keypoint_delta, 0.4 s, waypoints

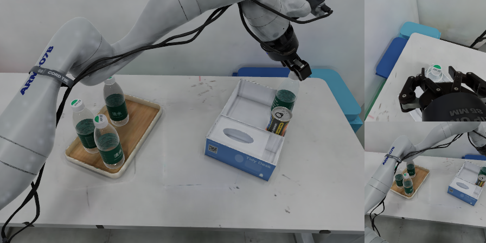R 322 435 583, 59 77 26, 40 0 -92, 64. Camera 635, 0 75 66, 100 -1 0

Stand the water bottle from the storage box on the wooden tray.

R508513501507500484493500515
